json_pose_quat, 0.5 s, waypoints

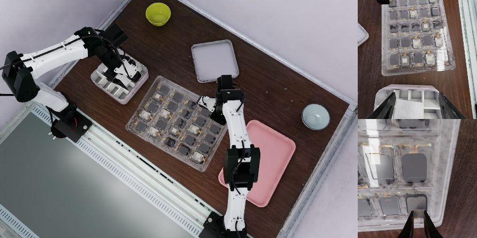R 364 -118 39, 3 2 -100, 99 10 4, 15. L 239 234 160, 1 -57 -82, -100 -1 0, 64. Camera -17 -179 1175, 23 16 -96, 58 -81 0
{"right": {"position": [0.364, -0.118, 0.039], "rotation": [0.004, 0.671, 0.741, 0.020], "gripper": 0.015}, "left": {"position": [0.239, 0.234, 0.160], "rotation": [0.211, 0.678, -0.671, 0.214], "gripper": 0.064}}

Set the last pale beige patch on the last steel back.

{"right": {"position": [0.364, -0.118, 0.035], "rotation": [0.003, 0.668, 0.744, 0.012], "gripper": 0.011}, "left": {"rotation": [0.209, 0.677, -0.672, 0.215]}}
